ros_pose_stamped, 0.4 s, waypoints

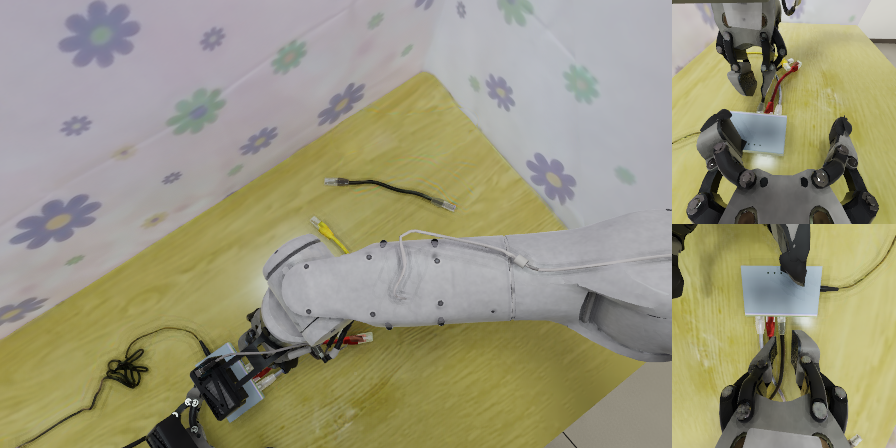R 436 14 40, 1 46 -89, 100 -2 0, 19. L 386 72 50, 4 -97 -23, -100 -4 1, 120. Camera 364 -76 758, 21 -16 -96, -63 -78 -1
right_pose: {position: {x: 0.4355, y: 0.0135, z: 0.0398}, orientation: {x: -0.693, y: -0.680, z: -0.171, w: 0.168}}
right_gripper: {position: 0.0185}
left_pose: {position: {x: 0.3865, y: 0.0720, z: 0.0500}, orientation: {x: 0.571, y: -0.540, z: 0.443, w: 0.432}}
left_gripper: {position: 0.1199}

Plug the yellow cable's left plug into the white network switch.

right_pose: {position: {x: 0.4527, y: -0.0130, z: 0.0598}, orientation: {x: -0.757, y: -0.607, z: -0.188, w: 0.150}}
right_gripper: {position: 0.0191}
left_pose: {position: {x: 0.3773, y: 0.0767, z: 0.0326}, orientation: {x: 0.582, y: -0.547, z: 0.425, w: 0.426}}
left_gripper: {position: 0.1202}
